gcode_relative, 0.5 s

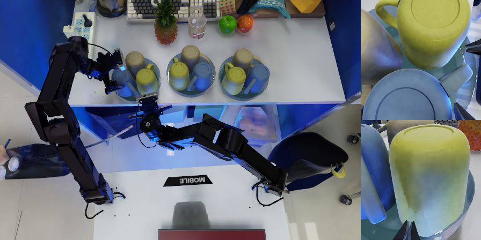R 365 141 54, 95 24 -20, 24 -97 -3, 0. L 432 231 104, 13 -58 -80, -97 -23 1, 79. Camera -35 27 925, 32 -2 -95, -7 -100 0

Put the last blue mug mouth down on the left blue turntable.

T1 G91 G1 X-1.2 Y-0.5 Z35.2 A-1.0 B0.6 C0.1 S0.0
T2 G91 G1 X-1.9 Y8.5 Z17.9 A0.2 B0.0 C-0.4 S87.8
